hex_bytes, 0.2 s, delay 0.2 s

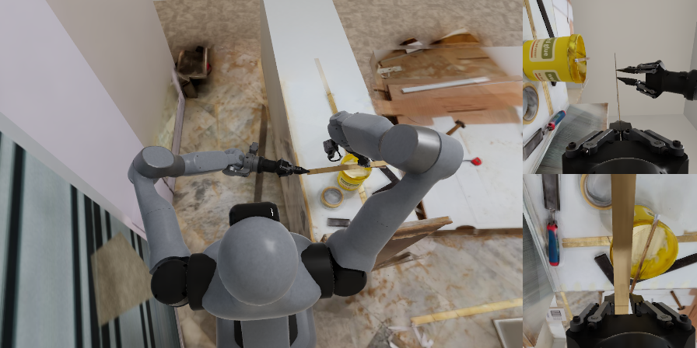R 390 1006 566, 51 86 7, -13 0 99, 22. L 160 1015 538, 98 0 -17, 0 -100 -1, 2. Camera 1242, -1 89 46, 100 2 0

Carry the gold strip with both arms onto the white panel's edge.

80D6CB80B806872806FFF6D67F7855800800800FFF
